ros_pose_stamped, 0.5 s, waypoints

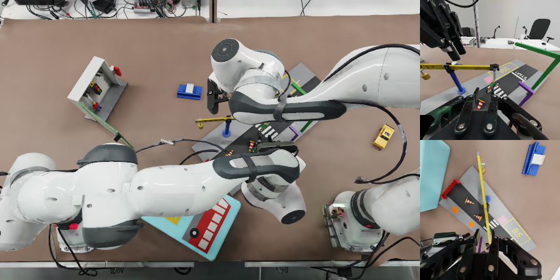R 325 -97 224, 0 -25 -97, 100 1 0, 30. L 244 -181 156, 85 6 -52, 7 -100 1, 30. Camera -80 21 1045, 34 1 -94, 0 -100 -1
right_pose: {position: {x: 0.3245, y: -0.0970, z: 0.2237}, orientation: {x: 0.699, y: 0.704, z: -0.087, w: 0.089}}
right_gripper: {position: 0.0303}
left_pose: {position: {x: 0.2445, y: -0.1811, z: 0.1560}, orientation: {x: -0.872, y: -0.033, z: -0.488, w: 0.015}}
left_gripper: {position: 0.0300}

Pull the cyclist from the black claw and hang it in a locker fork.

right_pose: {position: {x: 0.3233, y: -0.0804, z: 0.2177}, orientation: {x: 0.673, y: 0.728, z: -0.088, w: 0.097}}
right_gripper: {position: 0.0302}
left_pose: {position: {x: 0.2731, y: -0.2032, z: 0.1379}, orientation: {x: -0.867, y: -0.032, z: -0.497, w: 0.019}}
left_gripper: {position: 0.0305}
